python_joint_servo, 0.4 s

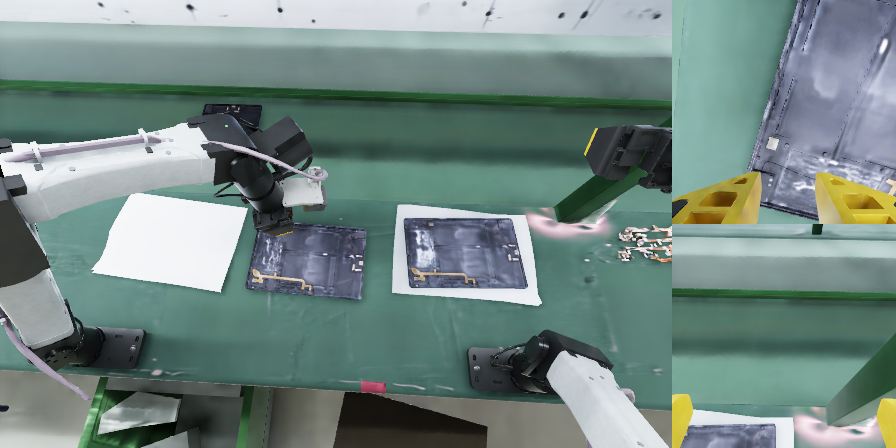R joints -18 51 65 -47 -14 -11, 272 -444 318, 85 -1 -53, 0 -100 2, 94. L joints -52 118 94 -57 5 23, 254 55 71, 3 -15 -99, -97 -26 1, 26. Camera -18 -70 653, 41 3 -91, 5 -100 -1
right.servo_j([-0.319, 0.883, 1.126, -0.825, -0.251, -0.189])
right.gripper.move(0.094)
left.servo_j([-0.909, 2.066, 1.640, -1.003, 0.079, 0.397])
left.gripper.move(0.026)

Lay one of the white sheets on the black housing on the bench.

left.servo_j([-0.858, 1.861, 1.342, -0.928, -0.023, -0.310])
left.gripper.move(0.027)
